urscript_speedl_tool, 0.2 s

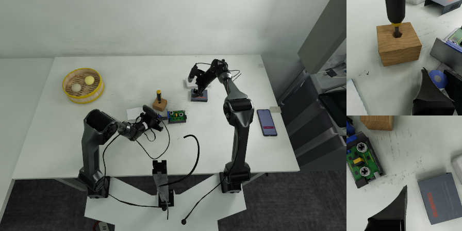R 135 877 666, -37 92 10, 30 2 95, 87. L -62 953 531, 54 52 66, 78 0 -63, 24. Camera 972, 1 87 50, 100 -1 0

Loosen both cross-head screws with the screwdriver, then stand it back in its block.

speedl(in_tool([0.106, -0.075, -0.035, -0.26, -0.04, 0.67]), a=5) # right
rq_move(30) # right
speedl(in_tool([0.000, 0.000, 0.000, 0.00, 0.00, 0.00]), a=5) # left
rq_move(255) # left
